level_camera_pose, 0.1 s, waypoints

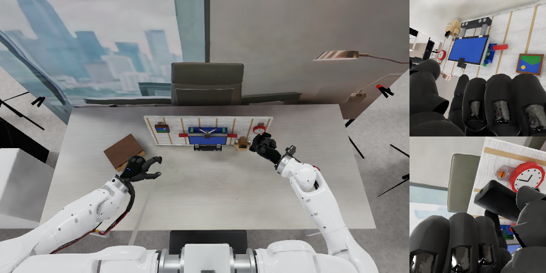R 242 960 475, 14 51 85, 90 29 -33, 32, tips -21 -125 195, -12 -167 195, -19 -118 105, -9 -115 98, 5 -116 88. L -204 954 342, 85 52 6, 3 -15 99, 32, tips -23 135 201, -15 170 194, -13 122 113, 1 121 103, 13 122 91. Camera 1233, -1 89 45, 100 2 0
R560740369514551585590529467032t500500500i500500500m500500500r500500500l500500500 L449738335585552506503485599032t500500500i500500500m500500500r500500500l500500500

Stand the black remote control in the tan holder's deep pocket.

R552742371509540591597519482000 L449738335585552506503485599033t501500500i501499499
